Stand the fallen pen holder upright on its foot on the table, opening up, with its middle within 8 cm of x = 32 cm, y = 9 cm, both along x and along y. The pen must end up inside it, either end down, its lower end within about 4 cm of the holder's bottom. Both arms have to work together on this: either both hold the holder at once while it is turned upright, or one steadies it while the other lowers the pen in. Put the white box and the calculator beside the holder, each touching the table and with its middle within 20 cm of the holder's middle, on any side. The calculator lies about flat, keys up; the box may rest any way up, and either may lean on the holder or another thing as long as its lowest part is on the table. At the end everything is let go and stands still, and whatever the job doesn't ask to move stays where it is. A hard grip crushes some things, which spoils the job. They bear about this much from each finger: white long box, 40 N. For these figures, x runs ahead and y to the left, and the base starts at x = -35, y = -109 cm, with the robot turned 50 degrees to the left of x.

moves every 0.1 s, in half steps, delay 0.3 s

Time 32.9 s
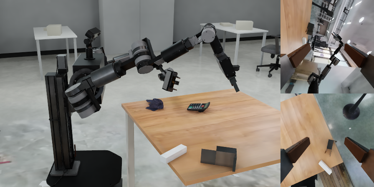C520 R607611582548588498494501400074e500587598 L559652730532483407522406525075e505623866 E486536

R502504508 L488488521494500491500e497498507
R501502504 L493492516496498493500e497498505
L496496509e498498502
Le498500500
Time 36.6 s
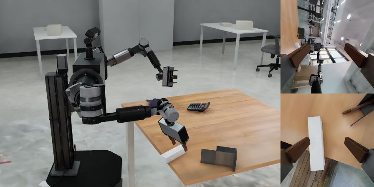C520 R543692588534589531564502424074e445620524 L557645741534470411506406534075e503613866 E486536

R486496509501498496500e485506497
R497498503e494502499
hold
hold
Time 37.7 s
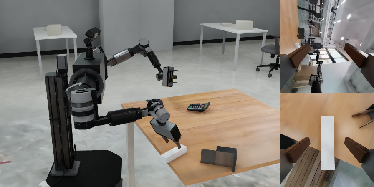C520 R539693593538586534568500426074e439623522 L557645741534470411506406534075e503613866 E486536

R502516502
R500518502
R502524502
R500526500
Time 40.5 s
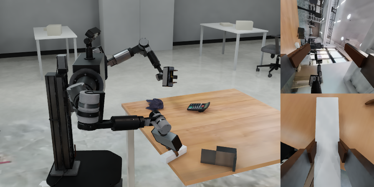C520 R540706593537586535568500427033e443625523 L557645741534470411506406534075e503613866 E486536

R500476500
R500482500
R500482500
R500474500
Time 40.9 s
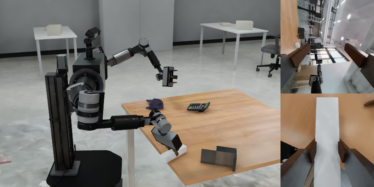C520 R540704593536587534568500427034e443625523 L557645741534470411506406534075e503613866 E486536

R502470500
R502470500
R502470500
R502482500
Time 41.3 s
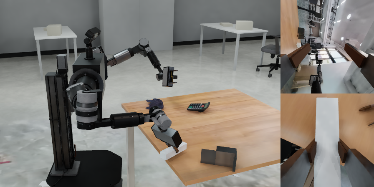C520 R540699593536587534568500427034e442624523 L557645741534470411506406534075e503613866 E486536

R502494500
hold
hold
hold
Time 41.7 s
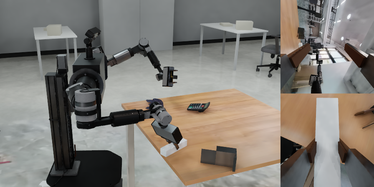C520 R540695593537586534568500427034e442623523 L557645741534470411506406534075e503613866 E486536

R507498503e507498503
R529496504498504500500e529492510
R557496506494508501500e558484520
R583494517492512502500e583478533
R605492530492514500500e605476549
R619490550491514498500e620476564
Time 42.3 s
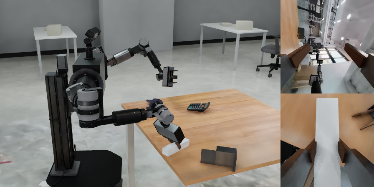C520 R545695593537587533566500425034e447622525 L557645741534470411506406534075e503613866 E486536

R628492570493516497500e631482584
R633494594496518499500e637488601
R628498617498518498500e634496618
R618502638499518496500e625504630
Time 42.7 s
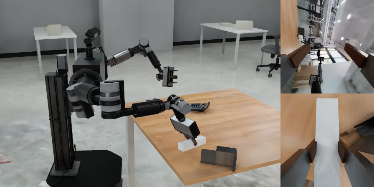C520 R568693601541588523557495418034e469618536 L557645741534470411506406534075e504613866 E486536

R603506653502518498500e613512641
R585512662504516499500e595518645
R565518664506516499500e578522642
R546520656508514498500e560524632
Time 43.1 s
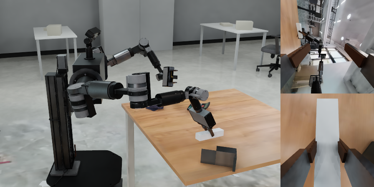C520 R595693626546588515544493410034e495617561 L557645741534470411506406534075e503613866 E486536

R529520641508512498500e542524618
R515520617506510501500e530522600
R507516589504506501500e519516576
R503510551e510510545
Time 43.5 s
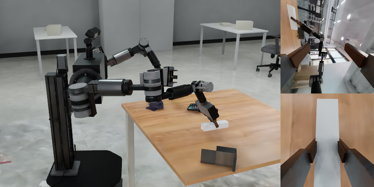C520 R609697662549586514531498405033e512622592 L557645741534470411506406534075e503613866 E486536

R500504518e504504518
hold
hold
hold
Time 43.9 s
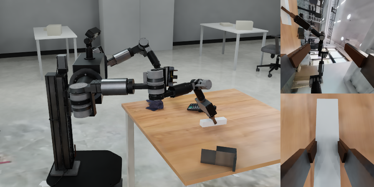C520 R610699675549586514529500404033e515625604 L557645741534470411506406534075e503613866 E486536

hold
R502510500500502500500
R502522500
R502528500
R500520498500502502500
R500512498
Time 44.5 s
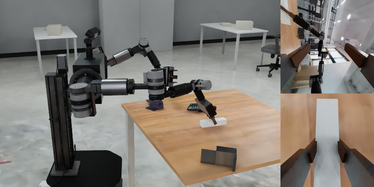C520 R610700675549586514528500404034e515626604 L557645741534470411506406534075e503613866 E486536

R500508500
R500508500
R500508500
R500504500500500500540
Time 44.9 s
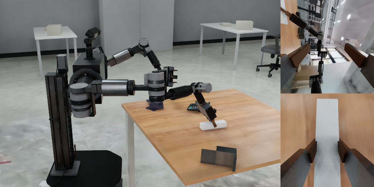C520 R610704675548586514527500404034e516628605 L557645741534470411506406534075e503613866 E486536

R500500500500500500540
R500500500500500500520
hold
hold
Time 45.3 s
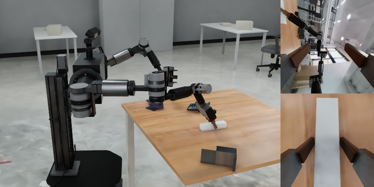C520 R610705675548586514527500404063e516628605 L557645741534470411506406534075e503613866 E486536

hold
R500486500
R500474500
R500470500
R500470500
R500478500
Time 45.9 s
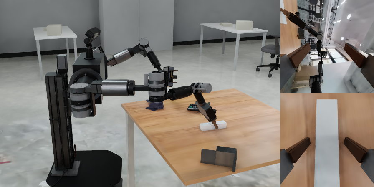C520 R610704675548587514527500404073e516628605 L557645741534470411506406534075e503613866 E486536

R502478500
R500474500
R500470502
R500470502
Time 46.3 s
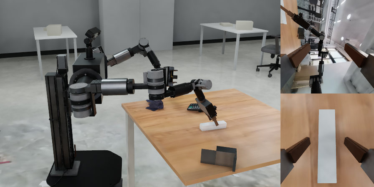C520 R610699674548587514527500404073e515625605 L557645741534470411506406534075e503613866 E486536

R500478500
R500490500
hold
hold
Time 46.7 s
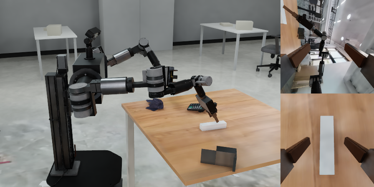C520 R610693675548587514527500404073e515622605 L557645741534470411506406534075e503613866 E486536

hold
R498500492e498500492
R490502465498506500500e496500470
R481506430496514501500e490500445
R472506400496520501500e483502420
R462504373496526501500e472504400
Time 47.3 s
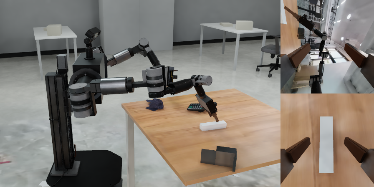C520 R609693671548587512525500403073e514622600 L557645741534470411506406534075e503613866 E486536

R453500357497530497500e461504386
R444494346496534493500e451504378
R439488339496536491500e441506380
R436482344497536486500e431508382
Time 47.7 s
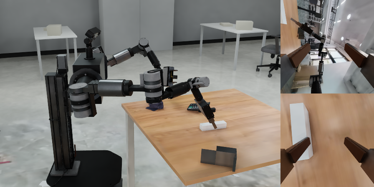C520 R603694650549587502510497401073e510623585 L557645741534470411506406534075e503613866 E486536

R431478353498536482500e425508389
R430474368500532480500e421508400
R434472385500528482500e425508416
R443474406501524484500e435506434
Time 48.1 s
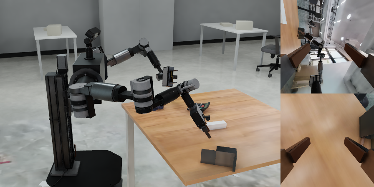C520 R589691617555582486482495402073e497624561 L557645741534470411506406534075e503613866 E486536

R458480431501518485500e449504454
R475488460500512492500e470502474
R491494486e490502490
hold
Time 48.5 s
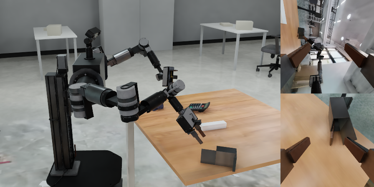C520 R576686594562574474463499407073e483626544 L557645741534470411506406534075e503613866 E486536

hold
hold
hold
R504510501500504500495
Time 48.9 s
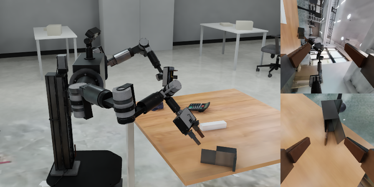C520 R574685590562573472459500409073e480626542 L557645741534470411506406534075e504613866 E486536

R510522500502508498495
R513526501502508500492
R508516500500506500492
R508516500500506500492
R510522500500508500492
R510526500500508500492
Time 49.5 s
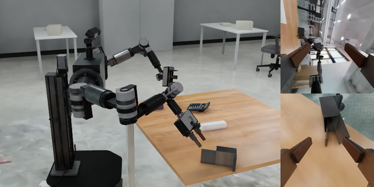C520 R576689590561572469454501411063e483628544 L557645741534470411506406534075e504613866 E486536

R506516501500506500492
R506516501500502500492
R508524498500500500492
R505526497500500500492
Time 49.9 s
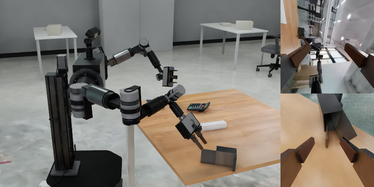C520 R578693590560572466450501413053e485630546 L557645741534470411506406534075e504613866 E486536

R505524497500500500492
R507526496500500500492
R507526496500502500492
R505526497500502500492
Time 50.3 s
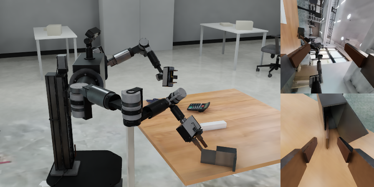C520 R579698590560572466450500413039e486632547 L557645741534470411506406534075e504613866 E486536

R505526497500500500492
R505524497500500502495
R503516497
R502510500
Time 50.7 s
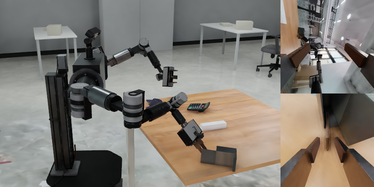C520 R581703589560572465449501414029e487634547 L557645741534470411506406534075e504613866 E486536

R500506500
R500504500
R500504500
hold
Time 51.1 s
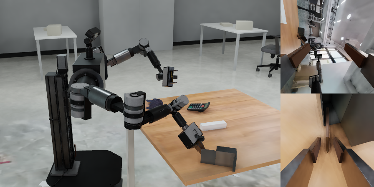C520 R581706589559573465449500414026e487636548 L557645741534470411506406534075e504613866 E486536

R500500500500500500495
R500500500500500498495
R500500500500500498492
R500500500500500500492
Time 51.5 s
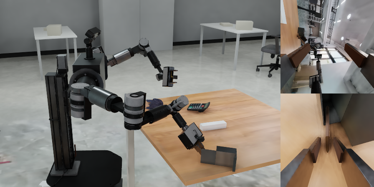C520 R581707588559573465449500414024e487636548 L557645741534470411506406534075e504613866 E486536

R500500500500500500492
R500500500500500500492
R500500500500500500494
R500498500500500500495
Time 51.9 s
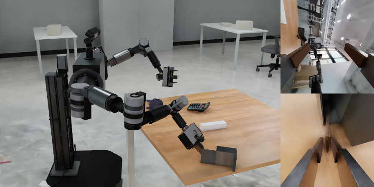C520 R581707588560572465449500414013e487636548 L557645741534470411506406534075e504613866 E486536

R500498500500500500495
R500500500500500500495
R500500500500500500495
R500500500500500500506
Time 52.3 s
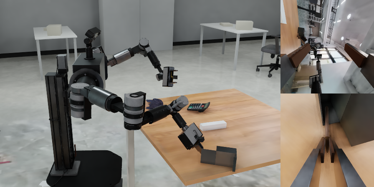C520 R581707588559573465449500414008e487636547 L557645741534470411506406534075e504613866 E486536

R500496500
R500494500
R509494496
R518496490
R522498487
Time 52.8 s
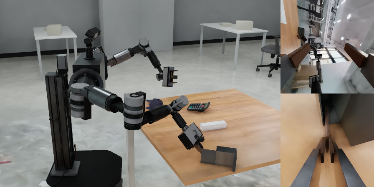C520 R581707588559573465449500414008e487636548 L557645741534470411506406534075e504613866 E486536

R522500487
R520500487
R520498487
R513498493500500500514
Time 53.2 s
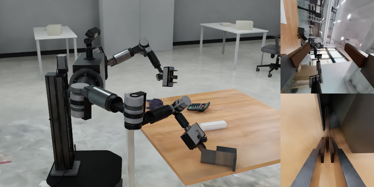C520 R585706586559573465449500414008e488636548 L557645741534470411506406534075e504613866 E486536

R503500497500500500513
R500500500500500500505
hold
hold
